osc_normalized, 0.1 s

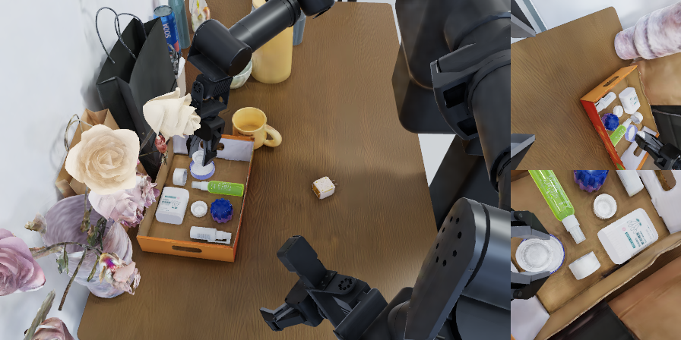R 479 -32 58, 20 28 -94, 82 -57 0, 40. L 263 359 151, 58 -40 -71, -57 -82 0, 106. Camera 275 698 950, 5 -61 -79, -100 -7 -1

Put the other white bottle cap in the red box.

[0.003, -0.003, -0.018, 0.000, 0.000, 0.000, 0.62, 0.000, 0.000, 0.000, 0.000, 0.000, 0.000, -0.98]
